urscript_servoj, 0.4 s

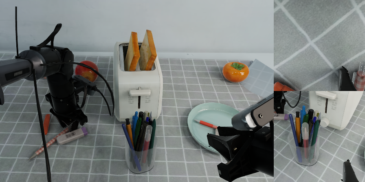R joints 34 58 -28 -16 7 15, 260 -131 195, 71 44 -55, 53 -85 1, 22. L joints -12 131 -101 0 67 24, 432 201 13, -5 4 -100, -62 -78 0, 28. Camera 16 29 525, 74 -3 -67, -1 -100 3
servoj([0.6015, 1.0039, -0.4967, -0.2838, 0.1270, 0.2699]) # right
rq_move(199) # right
servoj([-0.2130, 2.2815, -1.7629, 0.0074, 1.1645, 0.4115]) # left
rq_move(184) # left

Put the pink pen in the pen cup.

rq_move(196) # right
servoj([-0.2000, 2.2455, -1.6807, 0.0062, 1.1252, 0.4248]) # left
